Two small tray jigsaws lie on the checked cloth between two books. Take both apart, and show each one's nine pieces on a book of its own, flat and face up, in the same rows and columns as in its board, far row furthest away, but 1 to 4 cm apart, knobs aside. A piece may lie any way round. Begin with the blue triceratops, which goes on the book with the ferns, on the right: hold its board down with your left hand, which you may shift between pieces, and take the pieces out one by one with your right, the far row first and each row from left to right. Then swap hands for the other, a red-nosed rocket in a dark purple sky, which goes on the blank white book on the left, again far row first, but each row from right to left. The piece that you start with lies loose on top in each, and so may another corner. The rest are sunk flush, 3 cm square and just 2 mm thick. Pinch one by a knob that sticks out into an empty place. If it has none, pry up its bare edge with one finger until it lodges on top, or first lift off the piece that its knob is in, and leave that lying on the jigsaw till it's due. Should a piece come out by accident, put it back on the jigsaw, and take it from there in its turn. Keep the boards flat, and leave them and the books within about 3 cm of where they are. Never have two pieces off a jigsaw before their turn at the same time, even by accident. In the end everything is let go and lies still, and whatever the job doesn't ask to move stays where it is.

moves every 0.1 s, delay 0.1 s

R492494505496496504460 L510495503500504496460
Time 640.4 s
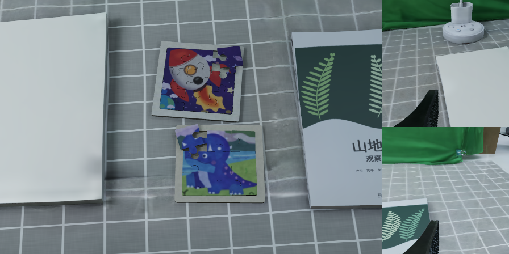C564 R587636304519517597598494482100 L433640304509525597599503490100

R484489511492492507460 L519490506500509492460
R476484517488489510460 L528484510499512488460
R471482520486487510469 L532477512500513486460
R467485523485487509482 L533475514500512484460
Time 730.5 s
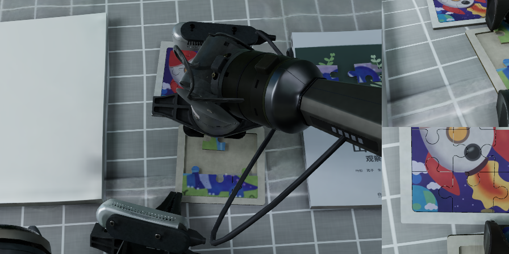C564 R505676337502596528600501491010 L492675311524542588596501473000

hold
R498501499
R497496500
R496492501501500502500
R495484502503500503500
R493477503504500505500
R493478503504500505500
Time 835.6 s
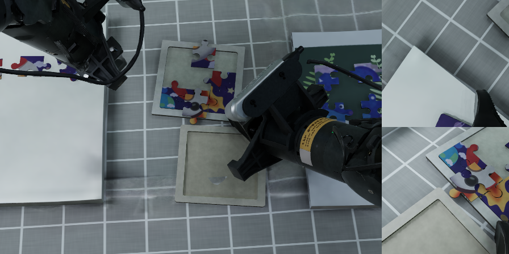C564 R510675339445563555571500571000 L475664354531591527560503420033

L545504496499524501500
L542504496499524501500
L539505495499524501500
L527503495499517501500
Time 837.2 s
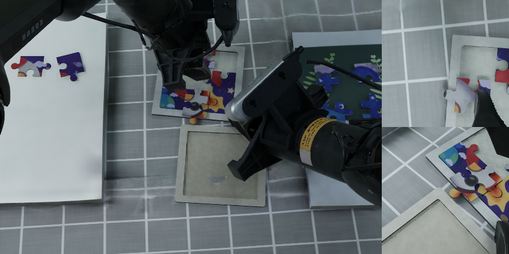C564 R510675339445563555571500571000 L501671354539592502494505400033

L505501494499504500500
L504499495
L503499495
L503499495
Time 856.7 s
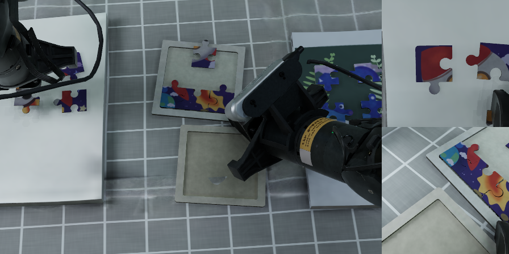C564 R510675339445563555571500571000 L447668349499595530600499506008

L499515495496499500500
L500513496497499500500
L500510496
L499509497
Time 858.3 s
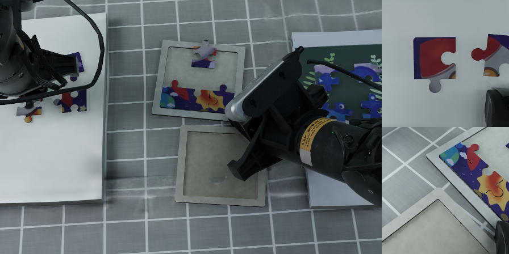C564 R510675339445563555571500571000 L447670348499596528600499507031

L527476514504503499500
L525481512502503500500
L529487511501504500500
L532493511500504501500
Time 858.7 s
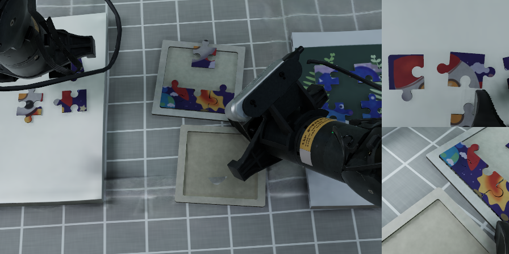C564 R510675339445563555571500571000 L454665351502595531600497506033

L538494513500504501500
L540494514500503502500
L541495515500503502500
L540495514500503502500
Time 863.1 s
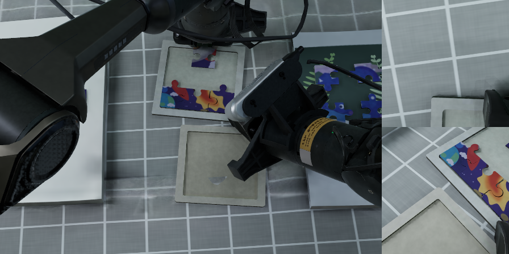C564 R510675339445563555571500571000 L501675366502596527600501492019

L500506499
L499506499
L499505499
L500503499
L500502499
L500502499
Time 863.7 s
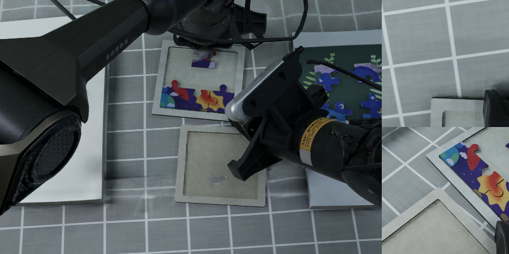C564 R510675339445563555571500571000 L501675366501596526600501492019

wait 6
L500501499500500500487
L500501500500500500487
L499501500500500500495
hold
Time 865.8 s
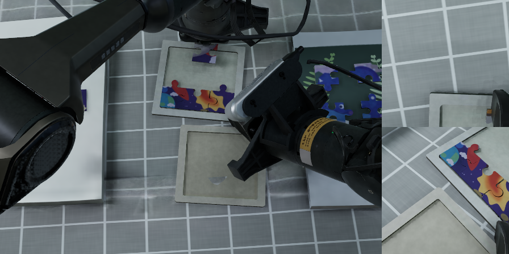C564 R510675339445563555571500571000 L502671366503596528600499493008

L500494503
L501497502
L501498501
hold
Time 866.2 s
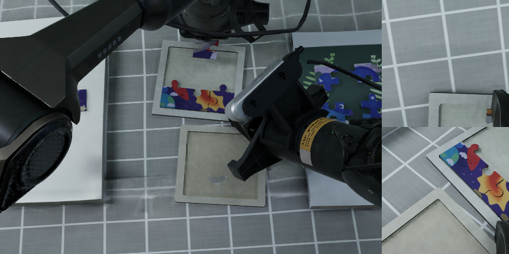C564 R510675339445563555571500571000 L502670366504596529600499492008

L497496499501507500500
L493493498501514500500
L486493495501520501500
L481494493500522502500
L474496489500523502500
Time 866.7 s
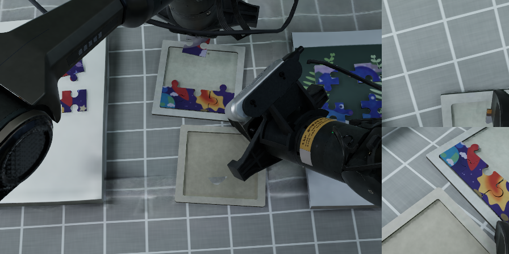C564 R510675339445563555571500571000 L498667365508595529597499475008

L470497487500523502500
L466498485500523501500
L463499485500523501500
L475500489500516500500
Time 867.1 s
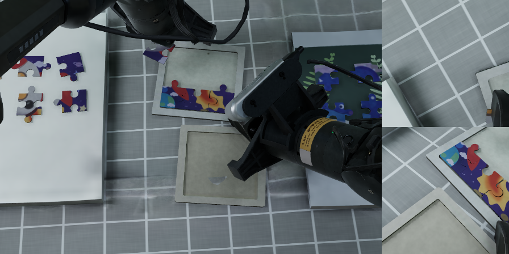C564 R510675339445563555571500571000 L488666362513595527589500454008

L475500488500516501500
L471500486500517501500
L475501487500515501500
L471502487500515501500
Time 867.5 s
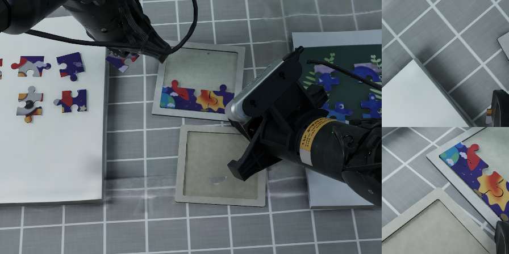C564 R510675339445563555571500571000 L476665358518596524577502436008

L467502486500516500500
L473502486500515500500
L471502486500516500500
L468502485500517501500
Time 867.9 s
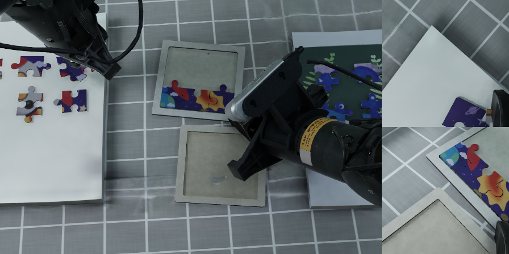C564 R510675339445563555571500571000 L467664354521595521567502426008

L474503486499516501500
L471504484499517501500
L468505480498519501500
L477505482497516500500
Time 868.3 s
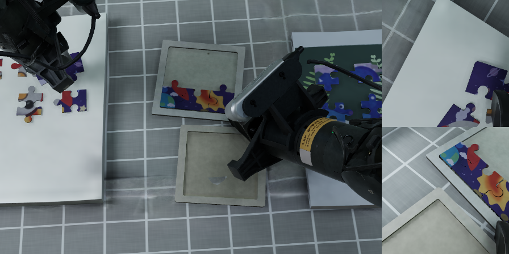C564 R510675339445563555571500571000 L456664352523595521554505416008

L477505482497517500500
L477506481497518500500
L483505483497515500500
L484506484497516500500
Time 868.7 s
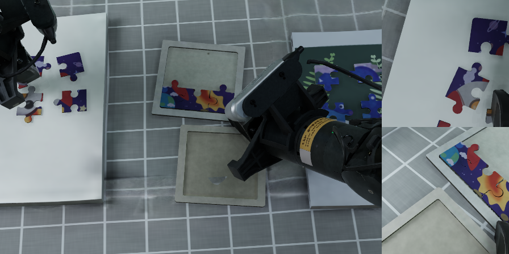C564 R510675339445563555571500571000 L446665348525595516537506407008

L486506485497516500500
L489506485497515500500
L491508485496515500500
L494510486496515499500
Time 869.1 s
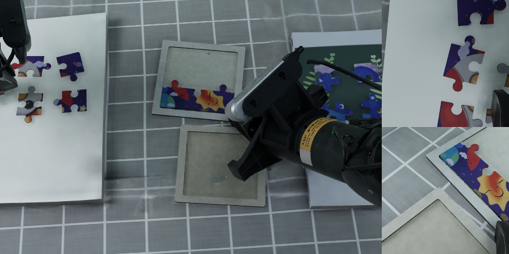C564 R510675339445563555571500571000 L440666346526596513520508402008

L495510487496514499500
L498510488495510499500
L501512489494505498500
L503514489493502498500
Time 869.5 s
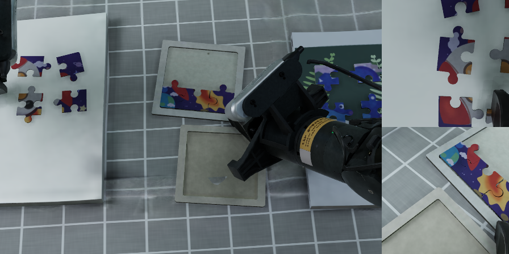C564 R510675339445563555571500571000 L438666344526596511508509401008

L503516489492501498500
L503517489491501498500
L504514490492501498500
L504510491494501498500
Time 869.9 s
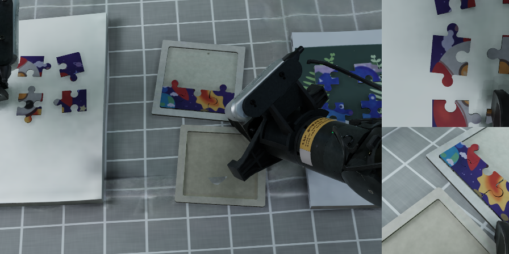C564 R510675339445563555571500571000 L438669344527596508508506400008

L503507492495501498500
L503506492495501498500
L503506492495501498500
L504506492495500498500
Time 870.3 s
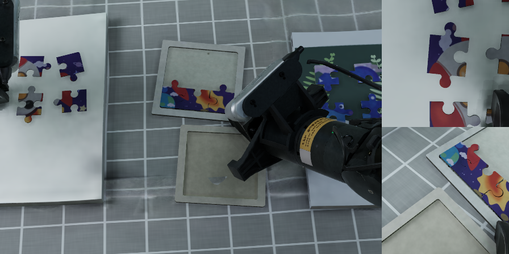C564 R510675339445563555571500571000 L438670343527596506508504400008

L503505494496500499500
L502503496
L502502497
L501501498
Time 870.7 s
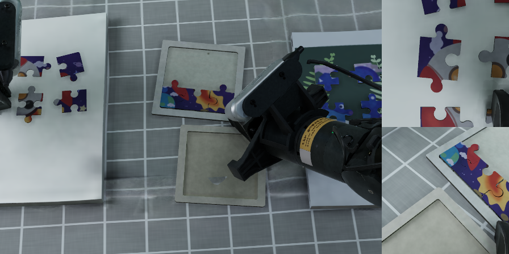C564 R510675339445563555571500571000 L439671342528596503507501400008

hold
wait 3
L500491502503500500528
L500482504506500500528
L500481509505493501517
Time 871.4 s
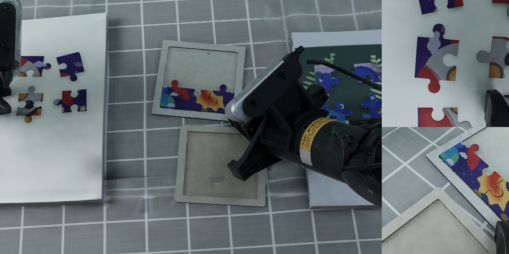C564 R510675339445563555571500571000 L439670342528596504507502400031

L501482515503486501500
L507486517500480500500
L513486520500478501500
L522488519500477501500
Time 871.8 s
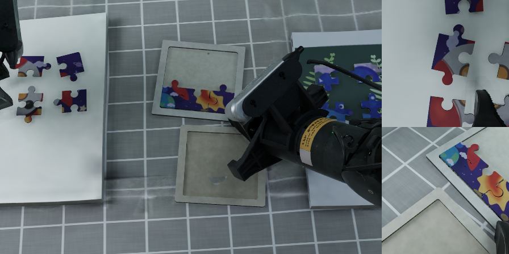C564 R510675339445563555571500571000 L440667344527596508523501403033

L527490519500476501500
L533491519500475502500
L538492520501475502500
L526494517502482501500
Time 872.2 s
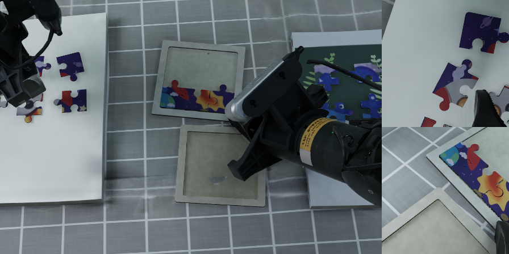C564 R510675339445563555571500571000 L452665347522597509551497414033

L527494517503483501500
L532494517503483501500
L530494517503485501500
L534494516503484500500
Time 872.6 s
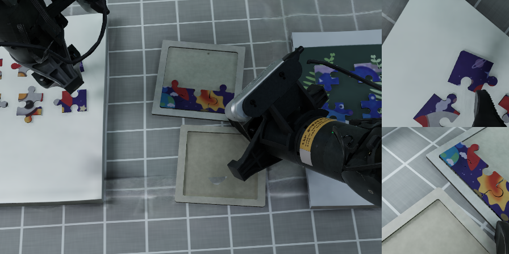C564 R510675339445563555571500571000 L460665349519598511565496424033

L537495516503483500500
L535495515503484500500
L537495514503483500500
L540495513502482500500
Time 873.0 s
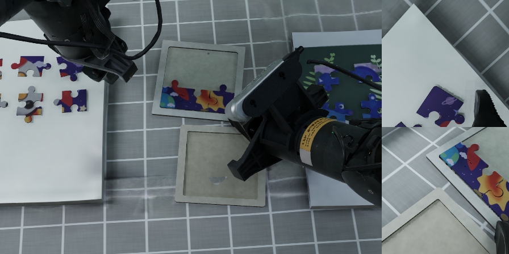C564 R510675339445563555571500571000 L473666351515598513579496439033

L536495511502484500500
L537496508501483501500
L539497507501482501500
L533497507502485500500
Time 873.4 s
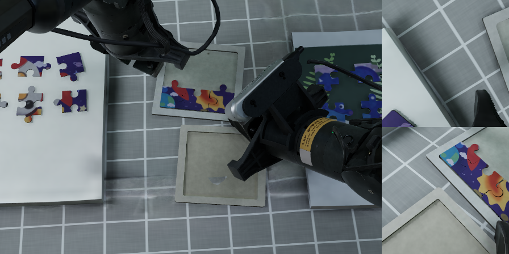C564 R510675339445563555571500571000 L485667353511598514590496456033

L535498506501483500500
L535498505501482500500
L529497505502485500500
L525498503502485500500
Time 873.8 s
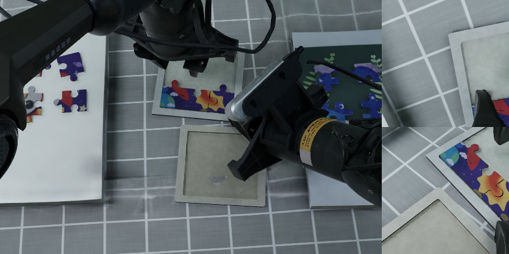C564 R510675339445563555571500571000 L496669352507599514597497474033

L522498503502486499500
L521497503502486499500
L517496503502490499500
L514496503502492500500
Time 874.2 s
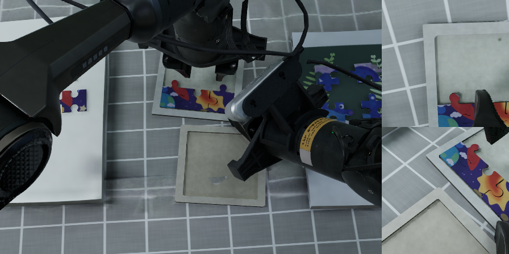C564 R510675339445563555571500571000 L502670351504599513599497489033

L512496503502493500500
L511497502503493499500
L511497502503494499500
L511497502503494499500
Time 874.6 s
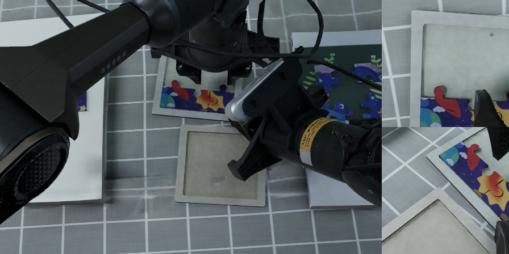C564 R510675339445563555571500571000 L504672350502599512600498498033

L511497502503495499500
L509496503503496499500
L507494505503498499500
L505493506503500499500
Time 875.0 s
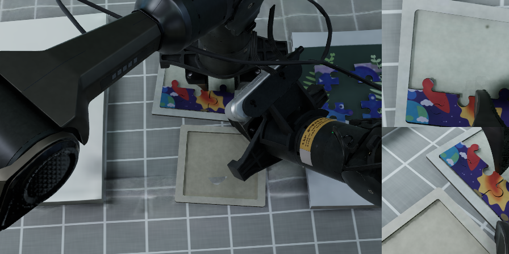C564 R510675339445563555571500571000 L506673349501599512600498503033

L505492506503501499500
L504493506503501499500
L504493506504501499500
L504494505503501499500
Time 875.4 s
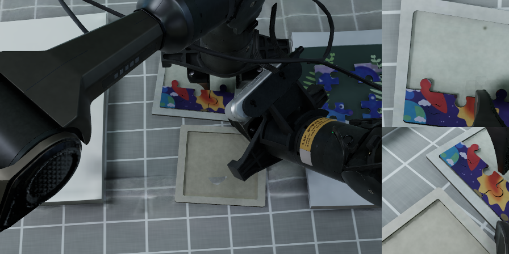C564 R510675339445563555571500571000 L506672350501599513600498503033

L503495504
L502496502
L501498501
hold
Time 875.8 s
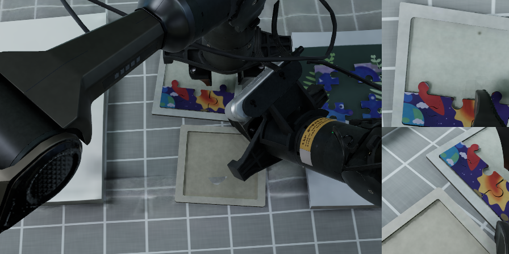C564 R510675339445563555571500571000 L507672350502599514600498503033

hold
L500503499500499501481
L499507499499499501481
L499509498498499501489
L498512498498499502500
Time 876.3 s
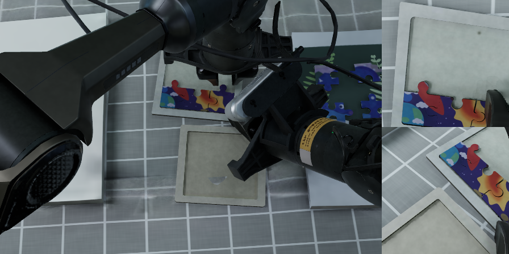C564 R510675339445563555571500571000 L507672350501599514600499503016

L498513498498498502500
L498513498498498502500
L498512498498498502500
L499510498
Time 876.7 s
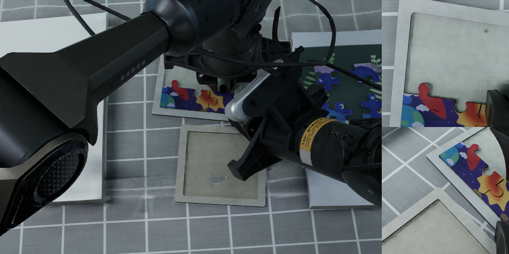C564 R510675339445563555571500571000 L507675350499599512600500504016

L499507499
L499505499
L499504499
L499504499
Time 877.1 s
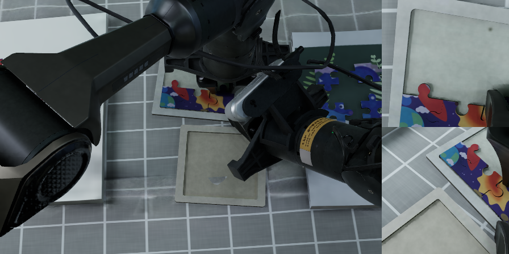C564 R510675339445563555571500571000 L507676350499599512600501505016

L499503499
L499503499
L499503500
L500502500
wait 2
L500501500499500500490
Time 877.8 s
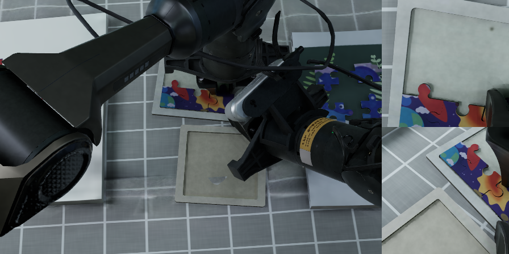C564 R510675339445563555571500571000 L506676350498599512600501505016

L500501500499500500490
hold
hold
L500497500500500499500
